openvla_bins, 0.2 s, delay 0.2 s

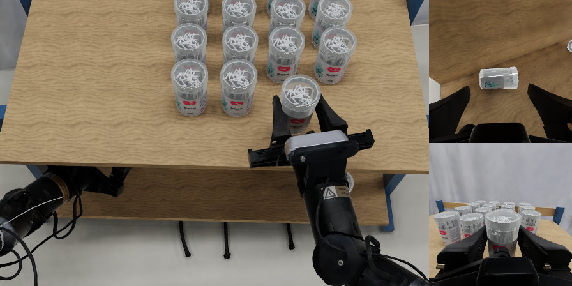R 114 -53 733, -18 -88 45, 98 -16 8, 50. L -204 20 977, 39 -39 83, 89 39 -24, 98. Camera 989, 0 -46 -89

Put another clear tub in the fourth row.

125 121 138 128 128 128 21 133 122 142 128 128 128 255
